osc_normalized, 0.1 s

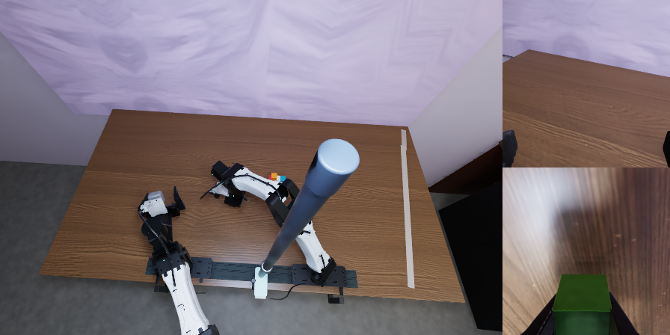R 275 81 36, 0 1 -100, 98 -21 0, 24. L 223 336 206, 95 29 -11, 29 -95 7, 96. Camera -100 18 1009, 49 1 -87, 5 -100 2

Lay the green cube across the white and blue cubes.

[0.041, -0.070, 0.037, -0.004, -0.002, 0.024, 1.00, 0.000, 0.000, 0.000, 0.000, 0.000, 0.000, -1.00]
